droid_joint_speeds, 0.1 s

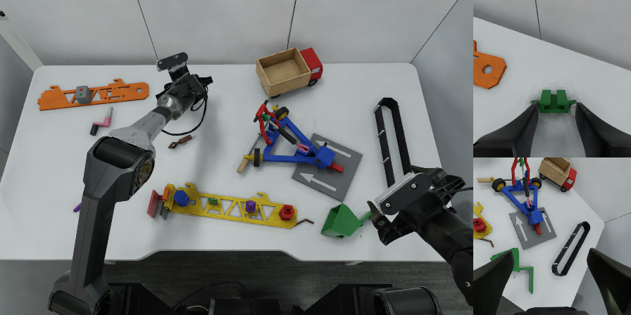R joints 8 35 -37 0 50 -40, 196 -278 260, 71 11 -70, 54 -71 44, 90. L joints -21 141 -110 41 41 -71, 571 171 44, 57 23 -79, 39 -92 1, 45. Camera 2 -3 847, 40 2 -92, 1 -100 -2

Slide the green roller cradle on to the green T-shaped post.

[0.00, 0.00, 0.00, 0.00, 0.00, 0.00, 0.09, 0.01, -0.02, 0.05, 0.04, -0.06, -0.03, 1.00]
